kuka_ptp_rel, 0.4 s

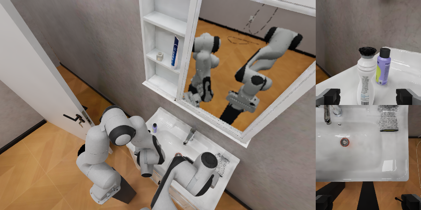R joints 0 -39 -1 -158 0 120 45, 333 -221 308, 2 0 -100, 0 -100 0, 78. L joints 4 25 -30 -158 115 98 -130, 376 185 62, 72 60 -34, 64 -77 0, 65. Camera 49 -179 1224, 46 38 -81, 63 -77 0

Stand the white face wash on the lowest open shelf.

L: PTP_REL {A1 2.23, A2 5.44, A3 6.32, A4 5.46, A5 8.74, A6 0.96, A7 0.67}
L: GRIP(65.5)
